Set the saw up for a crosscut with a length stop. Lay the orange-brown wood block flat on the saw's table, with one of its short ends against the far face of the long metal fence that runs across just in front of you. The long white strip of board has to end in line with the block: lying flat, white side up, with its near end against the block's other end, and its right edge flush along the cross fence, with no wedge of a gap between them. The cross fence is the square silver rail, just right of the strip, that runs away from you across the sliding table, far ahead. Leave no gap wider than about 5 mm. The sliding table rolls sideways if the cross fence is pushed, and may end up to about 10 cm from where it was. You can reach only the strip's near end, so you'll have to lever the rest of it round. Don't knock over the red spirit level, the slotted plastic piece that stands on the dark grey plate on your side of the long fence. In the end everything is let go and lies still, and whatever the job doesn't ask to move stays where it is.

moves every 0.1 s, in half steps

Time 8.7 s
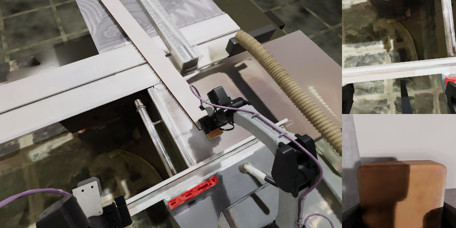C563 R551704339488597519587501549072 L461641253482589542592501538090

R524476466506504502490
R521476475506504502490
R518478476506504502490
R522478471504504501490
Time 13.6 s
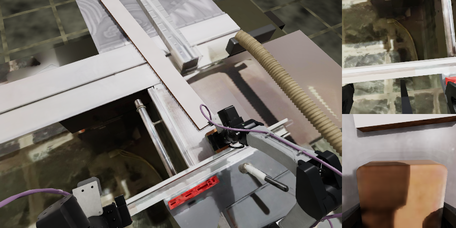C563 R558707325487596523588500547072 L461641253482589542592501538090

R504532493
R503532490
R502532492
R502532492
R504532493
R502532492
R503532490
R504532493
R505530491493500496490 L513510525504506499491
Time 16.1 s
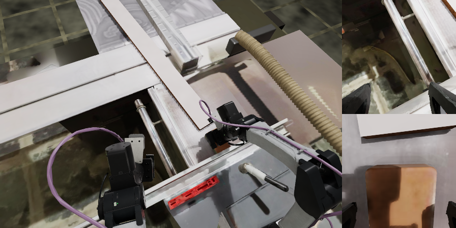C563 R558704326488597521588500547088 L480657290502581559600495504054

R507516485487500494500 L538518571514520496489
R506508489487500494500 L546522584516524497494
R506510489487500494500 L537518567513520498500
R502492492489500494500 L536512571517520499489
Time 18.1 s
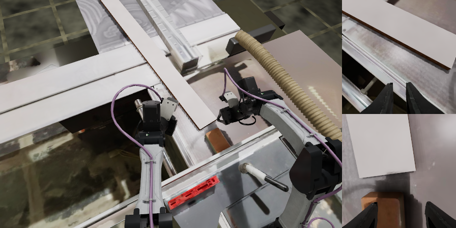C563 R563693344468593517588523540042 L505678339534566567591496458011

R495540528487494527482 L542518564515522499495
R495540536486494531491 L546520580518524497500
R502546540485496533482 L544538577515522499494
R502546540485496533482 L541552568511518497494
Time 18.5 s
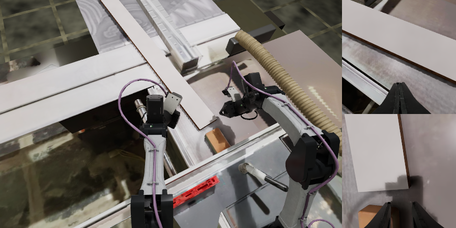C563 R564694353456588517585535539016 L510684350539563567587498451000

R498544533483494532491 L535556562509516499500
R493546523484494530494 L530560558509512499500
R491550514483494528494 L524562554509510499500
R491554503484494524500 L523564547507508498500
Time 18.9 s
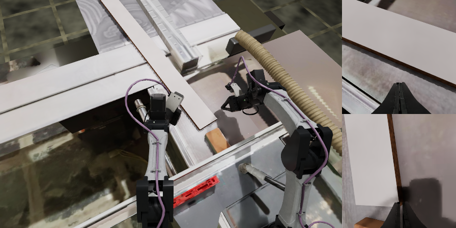C563 R565697360445582516580546538002 L512696358542562567586498449000

R490550499485494520500 L520546536507508498500
R490554492487494515496 L519540527507508498500
R487556494488494511500 L519532521507506498500
R489558494491494510500 L518528523509506499500
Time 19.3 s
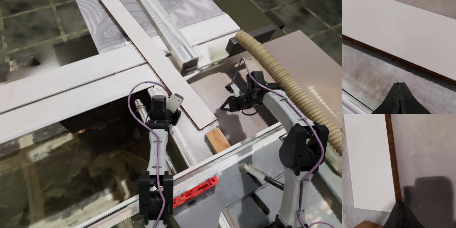C563 R565700360442580514578550537000 L513703361542562566585498448000

R489558494491494510500 L517528518509506499500
R492558493491496508500 L517528514507506498500
R490558491489496507500 L513522511507506498500
R492562487489496507500 L514520509507506498500
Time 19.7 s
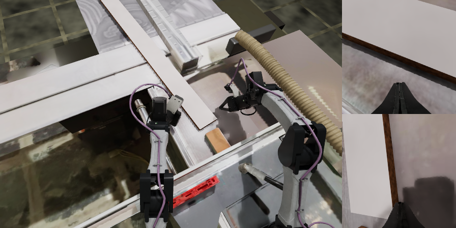C563 R564702362440579515577551539000 L513708362542561567585498448000

R493566483486496506500 L512522508505506497500
R494568481486496506500 L513526506504506499500
R492568479486496506500 L514532502503506499500
R492566479486496506500 L512528502503506499500
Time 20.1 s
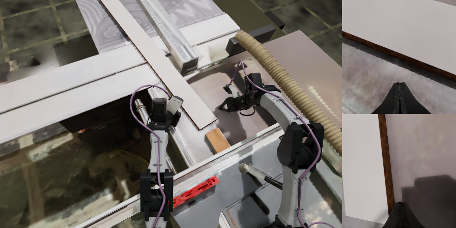C563 R564704362440579515577551539000 L513710363542561567585499448000

R492560479486496506500 L512520502503506499500
R492556479486496506500 L512518502503506499500
R493554477486496506500 L512520502503506499500
R493552477486496506500 L512518502503506499500
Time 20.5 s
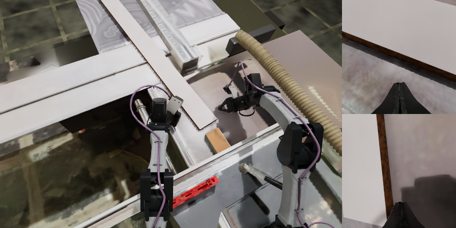C563 R564705363440578516577551539000 L513710363542560568585499448000

R493552475484496505500 L513518500503506499500
R493550477484496503500 L513516500503506499500
R493550477484496503500 L513516500503506499500
R493550477484496505500 L513518500
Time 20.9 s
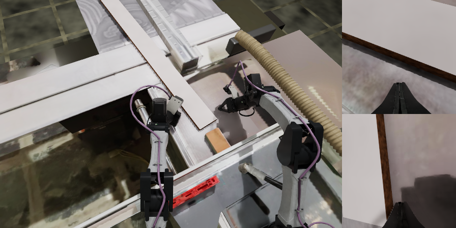C563 R564705363440579516577551539000 L513710363542560568585499448000

R495550477484496505500 L513518498
R495550477486496504500 L513520498
R493550477486496504500 L513520498
R493548477486496504500 L513520498
R495548477486496504500 L513520498
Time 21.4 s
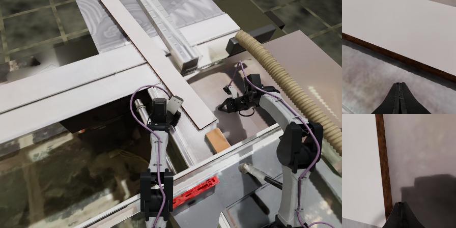C563 R564705363440579516577551539000 L513710363542560568585499448000

R495548477486496504500 L511520497
R495548477486496504500 L511520497
R495548477484496503500 L513520498
R495548477486496504500 L513520498
R493548477486496504500 L513520498
R495548477486496504500 L513520498
R495548477486496504500 L513520498
R495548477484496503500 L513520498
R493548477484496503500 L511518497
R493548477486496504500 L511512497
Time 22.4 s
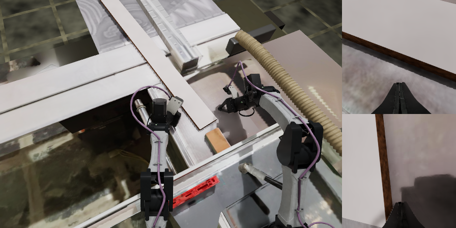C563 R564705363440578516577551539000 L514711363543560568585499447000

R495548477484496503500 L511512499
R495548477484496505500 L509512499
R494560473482496503500 L511518497498504499500
R495572469479498501500 L512524495
R495584465479498501500 L513530494494504500500
R497592463479498500500 L515534492494502500500
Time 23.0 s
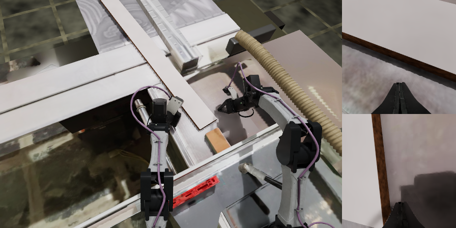C563 R564707362440579515577551538000 L514711363543560568585499447000

R484586457479498501500 L529538495492504499500
R474574458479496501500 L545540498490506499500
R459560445475494507500 L567536494493512496500
R449554435470490509500 L583532485492516493500
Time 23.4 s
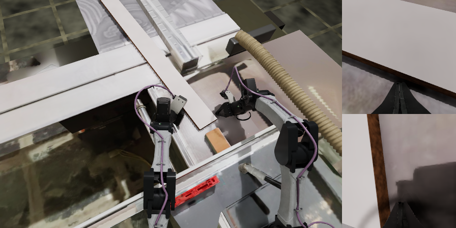C563 R561712359440579511576553537000 L519711365545558568583500444000

R447552422465490512500 L588528476492520491500
R447548416462490515500 L592524475493522489500
R437546402455488517500 L612520473494528486500
R425544387450486519500 L629516470495532484500
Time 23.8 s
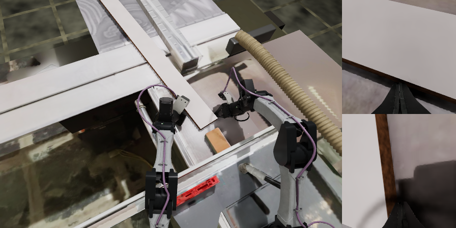C563 R560712358439579510576554537000 L521711365546559567583500444000

R426544386450484519500 L632516469497532484500
R424544379449484521500 L637514467499534483500
R424544379449484521500 L637514467499534483500
R424544379450484519500 L637514467499534483500
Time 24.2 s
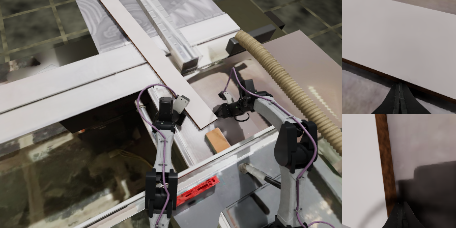C563 R560712358439579511576554537000 L521711365546559567583500444000

R424544379447482521500 L637514467499534483500
R424544379447482521500 L637514467499534483500
R424544379447482521500 L637514467499534483500
R424544379447482521500 L637514467499534483500
R424544379447482521500 L637514467499534483500
R424544379447482521500 L637514467499534483500
R424544379447482521500 L637514467499534483500
R424544379447482521500 L637514467499534483500
R424544379447482521500 L637514467499534483500
R424544379447482521500 L637514467499534483500
R424544379447482521500 L637514467499534483500
R500500500500500500500 L500500500500500500500
hold
R495502496 L509500497
R494502492 L511500497
R485504482498490506500 L523502493499504497500
R476504471499484510500 L535504490499508496500
R469504460499476515500 L547506486497510495500
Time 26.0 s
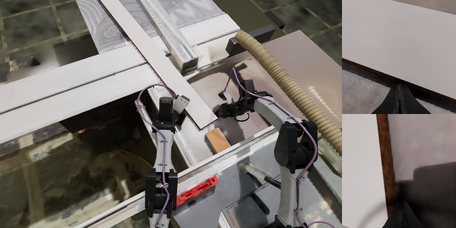C563 R560712358439578511575553539000 L521711365546559567582500443000

R460506449498470518500 L556506482497512495500
R452506440496466524500 L568508480496514492500
R444506432493464527500 L578510475494516492500
R437506421488462530500 L589512472495518490500
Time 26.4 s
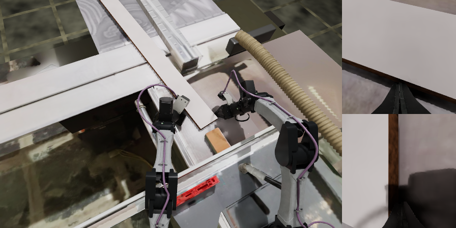C563 R559712358437577512570550550000 L521711365546559567582500443000

R430506412485460533500 L598512469493520489500
R428506405488456536500 L596512464493520489500
R428506397491450541500 L593512459493520489500
R426506390492446544500 L593512454493520489500
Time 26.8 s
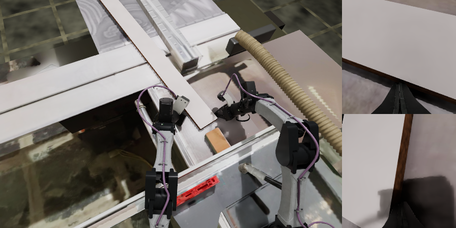C563 R559712358433573512561546565000 L521711365546557568583501444000

R426504386494442544500 L592512450490520491500
R426504384492442544500 L593512448489522490500
R427504382492442544500 L593510446489522490500
R427504382492442546500 L593510446489524488500
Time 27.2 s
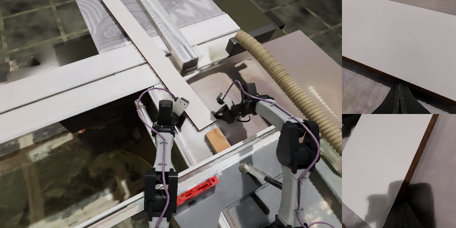C563 R558711356428569509546538580000 L520711363544557569584501445000

R428506380491440548500 L594510444489524488500
R429506380489442547500 L596510445489526488500
R429508380486442548500 L596510445489526488500
R431510381485444546500 L596510445489526488500
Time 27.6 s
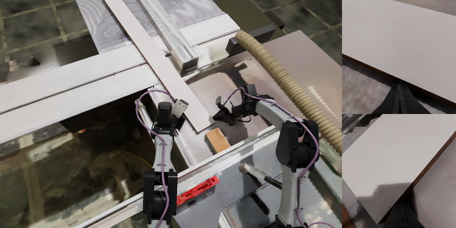C563 R556711352423564501522525594000 L519711360544558569584501446000

R431510381485444546500 L596510443491526489500
R434510380484444543500 L598510444490528486500
R436510380484444543500 L598510444490528486500
R438512381483446541500 L600508444490528486500
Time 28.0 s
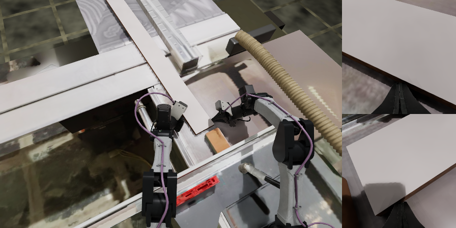C563 R555710349419559492498510599000 L518711358543558569584502446000

R438512379481448538500 L601508442490528486500
R440512380471460533500 L601508440490528486500
R441512382462472526500 L601508442490530486500
R443512389455482521500 L601508447490530486500
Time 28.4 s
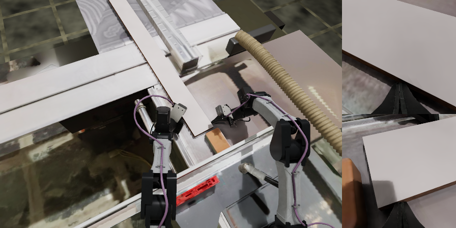C563 R554710346418555485482499598000 L517711355543558570585502447000

R443514397451486520500 L604508452490530486500
R445512402451488516500 L605508454490530486500
R446510407451488516500 L605508456490530486500
R446510407451490516500 L605508456490530486500
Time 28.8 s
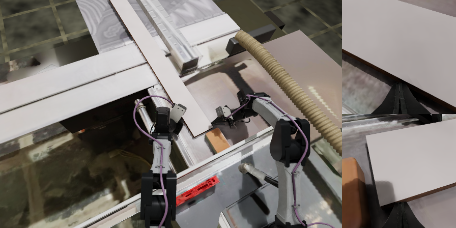C563 R554710345417554485480498598000 L517711355543558570585501447000

R444510406449490515500 L605508456490530486500
R446510407449490515500 L605508456490530486500
R446510407449490515500 L605508456490530486500
R461512424456494513500 L576504466491524489500
R479516443463496511500 L548502476490518491500
R480516445463498511500 L543502478490516491500
R494520467474498508500 L517498487492512493500
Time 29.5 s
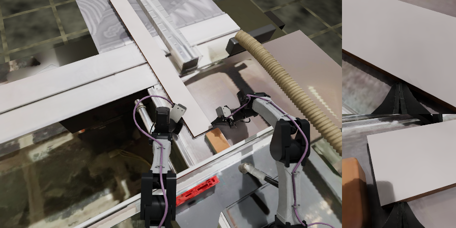C563 R554710345417554484480498598000 L517711355543558569584501446000

R509526492486502506500 L489496496492504498500
R509526492487502506500 L488496498494504498500
R508530488486502506500 L480502517
R506534481484500505500 L474510534496504499500
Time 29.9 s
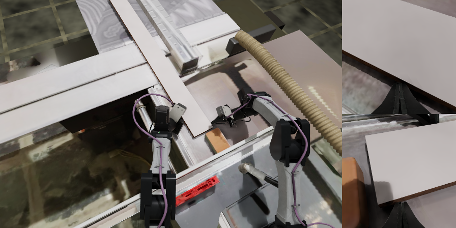C563 R554710346417554485480497598000 L517711356545559567584499445000

R505536478484500503500 L466516548
R504536476482500503500 L462526546494502500500
R504538474482500503500 L476546515483502501500
R505538472482500503500 L489562488475500500500
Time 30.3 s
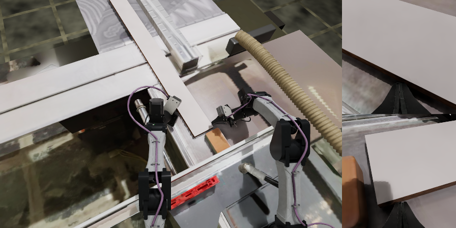C563 R554710346417554485480496598000 L512711364544558568584500445000

R498538468480500504500 L513562473473504500500
R492534466477500505500 L528562473475506498500
R482528458473494506500 L541552478482510496500
R474522452470490509500 L552542481487512494500
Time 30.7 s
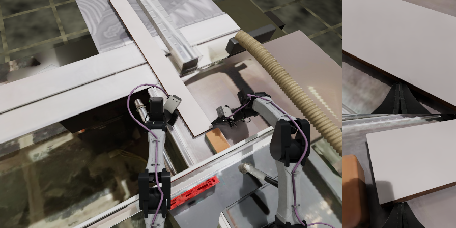C563 R554710345417554484479497598000 L512711365545559567583499445000

R465520445465486510500 L566532484492516493500
R458518436463482511500 L580522486497520491500
R458518436463486511500 L580522486497520491500
R451516430463484511500 L592514488501522490500
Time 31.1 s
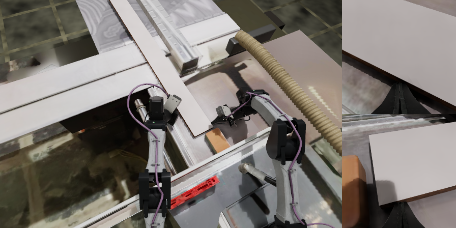C563 R554710345418553480475498597000 L512711365545560566583498445000

R447512424460484512500 L600508488504524489500
R444510421456484511500 L608504491506526487500
R440510420456484513500 L612502490508528488500
R437510415454486512500 L610500491508528488500
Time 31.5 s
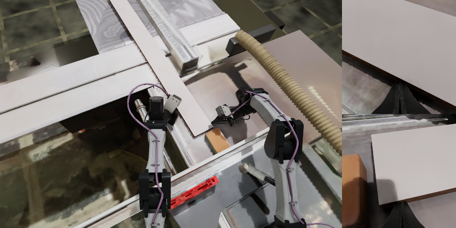C563 R554710345418553478472498596000 L512711365545560566583498445000

R432510411452488512500 L610498491508528488500
R431508408452490512500 L612498492509528486500
R426508404450490511500 L610496491511528487500
R423508401450490511500 L611496494511528487500
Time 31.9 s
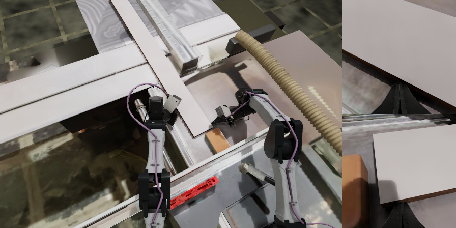C563 R554711345418552477472498596000 L512711365545560566584498445000

R422504403451488509500 L614496493510528489500
R427502409453488508500 L616494493510528489500
R430500412455488509500 L618494492510528489500
R433500413455490509500 L621496491510528489500
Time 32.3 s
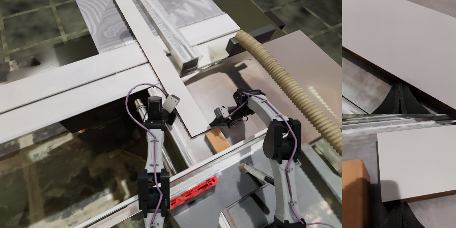C563 R552711343418551475471499596000 L510711365544560567584498446000

R437500416455490509500 L623496491511530487500
R439500417455490509500 L623496491511530487500
R439500417455490509500 L623496491510530489500
R439500417455490509500 L623496491510530489500
R439500417455490509500 L623496491511530487500
R435500409455490509500 L624494488511530487500
R433500401453490508500 L625492484511530487500
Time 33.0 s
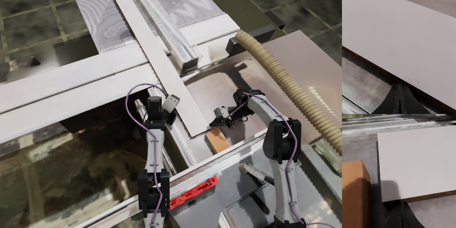C563 R552711343418551475471499596000 L510711365545559567584498446000

R430500393453490508500 L626492480511530487500
R429500389451490507500 L625492477508530488500
R431500394454490506500 L626490474506530487500
R433500401454490506500 L628490470506530487500
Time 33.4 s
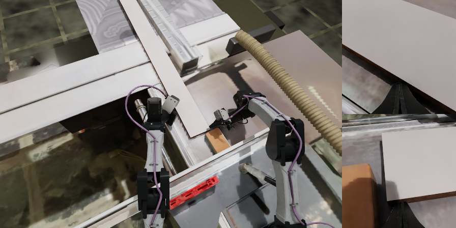C563 R551711341417551477472498596000 L510711365545557569584500446000

R452502413456490505500 L636490470504530487500
R471506428459490504500 L643488473502532488500
R470506429459490504500 L643490473500532487500
R468506429459490504500 L643490473500532487500
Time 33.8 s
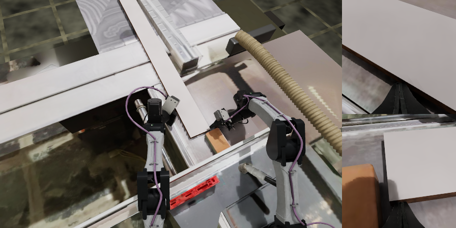C563 R552711340418552476471498596000 L510711365544556570584501446000

R466508430458492505500 L641490472500532487500
R464510429458492507500 L641490472500532487500
R464510429458494507500 L641490472500532487500
R464510429458494507500 L641490472500532487500
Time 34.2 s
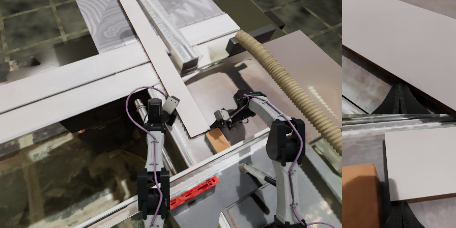C563 R552710340419553475470498595000 L510711365544556570584501446000

R464510429458494507500 L640490472500532487500
R464512429458494507500 L641490472498532487500
R464512429458494507500 L640490472500532487500
R464512429458494507500 L641490472500532487500
R464510429458494507500 L640490472500532487500
R464512429458494507500 L640490472500532487500
R464510429458494507500 L640490472500532487500
R500500500500500500500 L500500500500500500500
hold
L511500499
R497498491 L513500498
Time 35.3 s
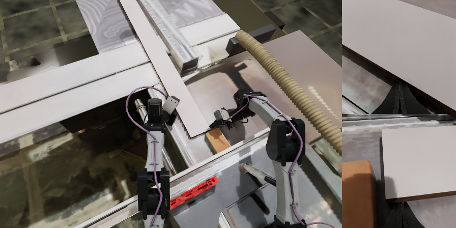C563 R552711341419554477470496595000 L510711365544556570584501446000

R497496489493500502500 L513500498
R497496489491500501500 L513500498
R491500482486500504500 L533518490490508497500
R487502477479498506500 L553534479480512496500
R481506473473498506500 L580524480483518493500
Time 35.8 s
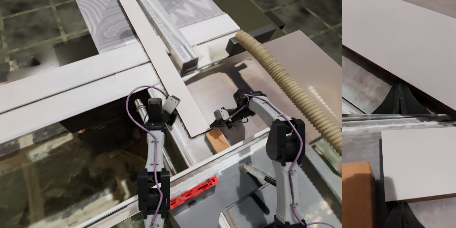C563 R552710342419554477470495595000 L511711365544557569584500446000

R477512467466498508500 L604516479490524491500
R478524459463498509500 L599516480495524490500
R487534456464500507500 L595514478495522490500
R495536458467502506500 L602514478495522490500
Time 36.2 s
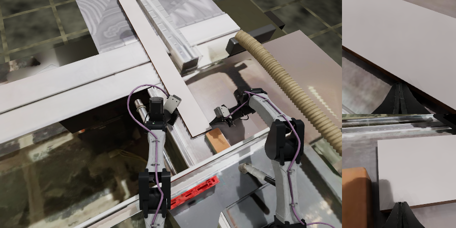C563 R551708343419553477470496595000 L512711365545558568584500445000

R503538459467502506500 L608514478495524490500
R509538461467502506500 L614514478495524490500
R510538461467502504500 L616512479495524488500
R511540459468502502500 L615512476495522488500
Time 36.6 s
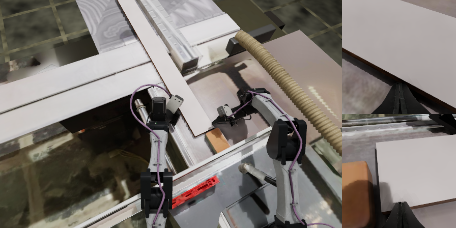C563 R555707344417552478473496596000 L515711365545558567583500444000

R509542459468500502500 L614510478495522488500
R509542459466500502500 L614510478497522489500
R512544458466500500500 L614510478497522489500
R512546458466500500500 L614510478497522489500
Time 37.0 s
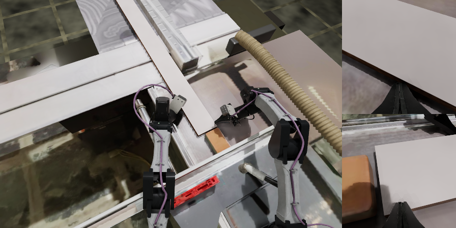C563 R558707345417551480475498597000 L519711365546558567583499444000

R512548458466500500500 L612508478497522489500
R514550463471500499500 L604508479499520489500
R515550467473500498500 L574508484499516491500
R518550470475500498500 L554508488499512491500
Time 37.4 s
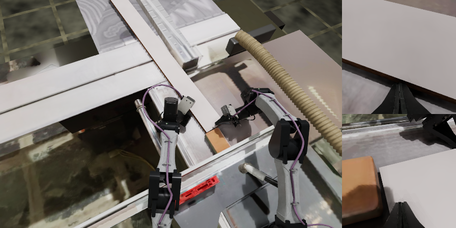C563 R558707344416550478475500597000 L528711364550558565580498440000

R522550471476500496500 L556506489499512491500
R524550472476500496500 L559506487499512491500
R525550474476500496500 L561506488499512491500
R525550474478500497500 L563506489499512491500
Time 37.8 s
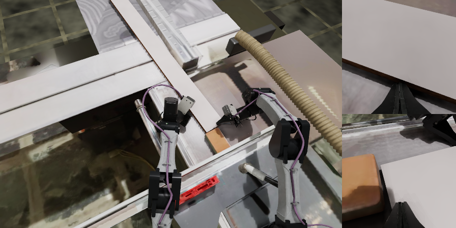C563 R559707344416550478475501597000 L528711364550558565580498440000

R521550475478500497500 L561506488499512491500
R519550475478500497500 L561506488499512491500
R515550473478500497500 L561506488501512492500
R513550473478500497500 L561506488501512492500
